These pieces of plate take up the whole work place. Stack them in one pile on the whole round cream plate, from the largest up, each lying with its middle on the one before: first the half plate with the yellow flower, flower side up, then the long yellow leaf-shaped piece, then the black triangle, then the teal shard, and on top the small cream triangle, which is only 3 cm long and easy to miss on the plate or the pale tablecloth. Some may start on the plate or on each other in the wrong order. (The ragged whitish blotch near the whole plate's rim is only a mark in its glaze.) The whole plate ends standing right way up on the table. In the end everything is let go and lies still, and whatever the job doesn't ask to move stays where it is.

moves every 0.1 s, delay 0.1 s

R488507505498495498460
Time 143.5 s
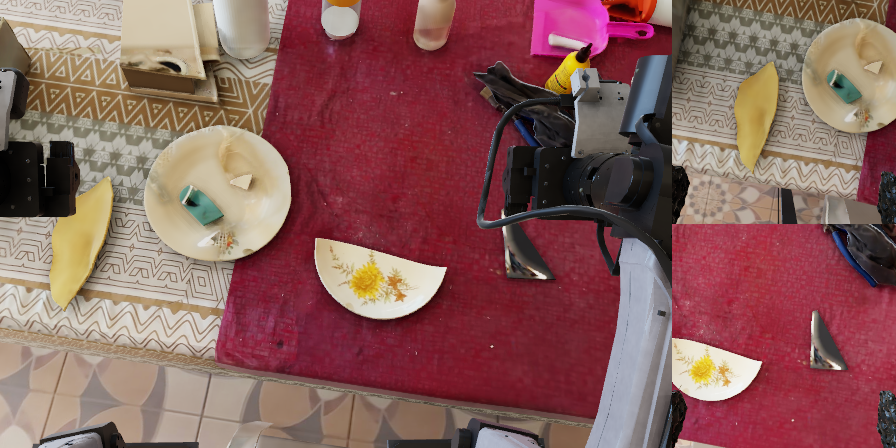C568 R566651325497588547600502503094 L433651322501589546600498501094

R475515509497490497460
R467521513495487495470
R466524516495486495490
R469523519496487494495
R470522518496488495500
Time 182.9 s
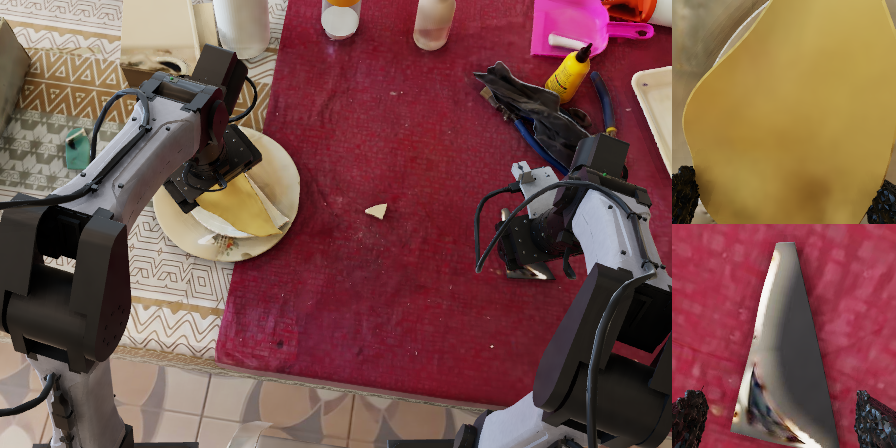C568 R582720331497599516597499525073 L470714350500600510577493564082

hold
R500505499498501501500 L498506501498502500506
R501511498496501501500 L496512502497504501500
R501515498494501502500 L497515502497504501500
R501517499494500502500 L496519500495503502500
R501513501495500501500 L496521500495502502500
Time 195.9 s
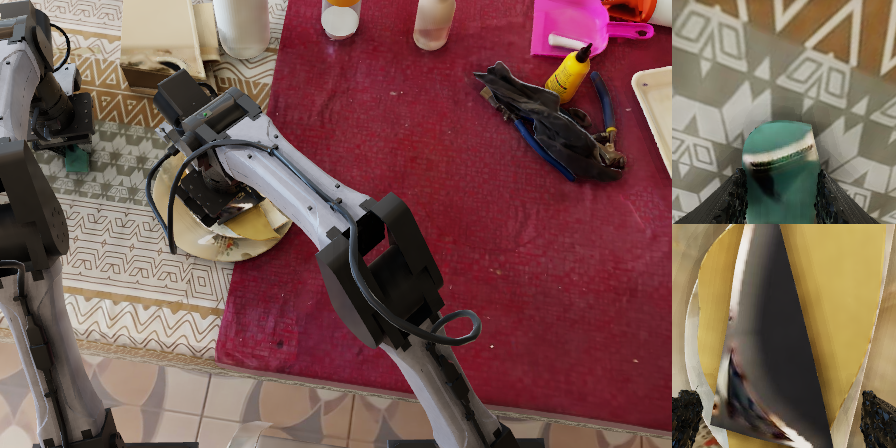C568 R476714347490599513566496575076 L415724368500600497598500522035

R531461502505486502492 L521430494508493500500
R529471500504486502492 L526444489508492500500
R532479497503484501492 L531457484507491500500
R538480497503483501492 L539461482507491500500
R528475504506486503492 L531459495510492500500
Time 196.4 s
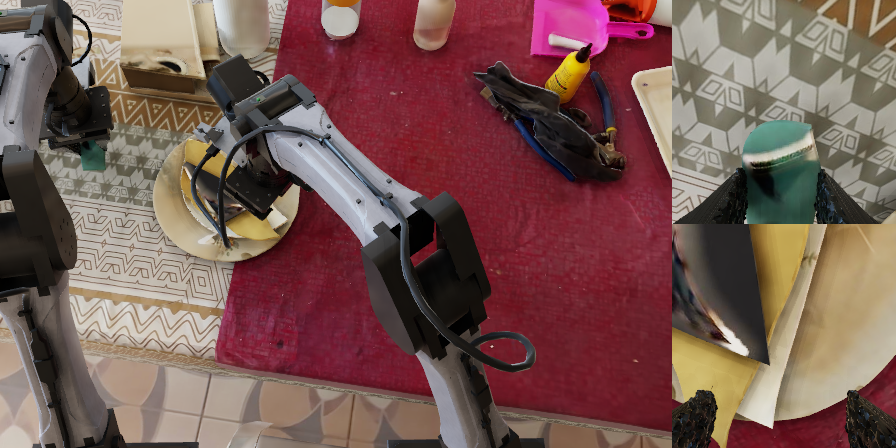C568 R492712345492599507555498583061 L427716362501600495597501526035

R528473506507486504492 L531459499513492500500
R528474505508484504492 L531462497513490500500
R534476503507482504492 L536464491512490500500
R526476506507486504492 L528463498513491500500
R527476507507485504495 L531463499513492500500
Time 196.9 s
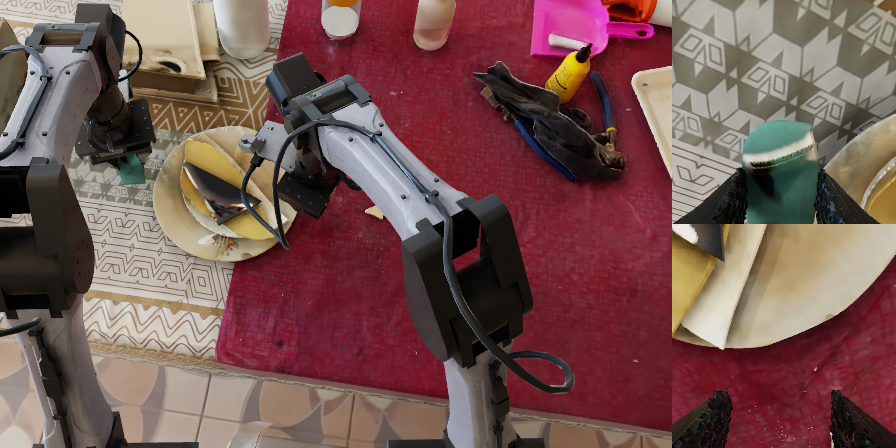C568 R507711345492600505545499589047 L441714358500600497596501530035

R528478504507483503500 L531464497513490500500
R535480501506482503500 L536465493512490500500
R528479503507486503500 L527465496512491500500
R526483504507484503500 L528465497513491500500
R526488503507482503500 L528467496513490500500
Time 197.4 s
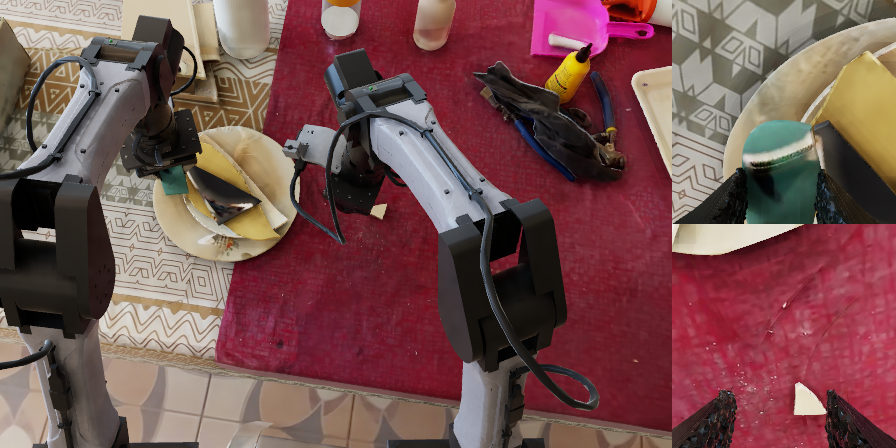C568 R520712345491600503533500594046 L456713354500600500594500533035

R529493502506480502500 L531467493512489500500
R524490504507484502500 L526467497512491499500
R515492506508484503500 L523470498512491499500
R506495506508485503500 L517473499512490499500
R503497506507486503500 L514475500512490499500
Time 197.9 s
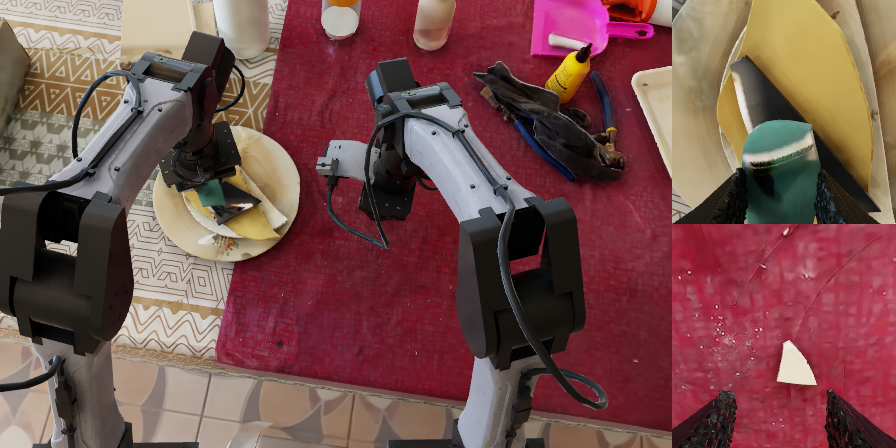C568 R529717344491600500517502598046 L467714350500600501592500538035

R504497508507488503500 L513474501512491499500
R504496508507490503500 L512472503512493499500
R502495507506492503500 L506469505512494499500
R500495506505494502500 L501471507512494499500
R499496506505496502500 L498473507511495499500
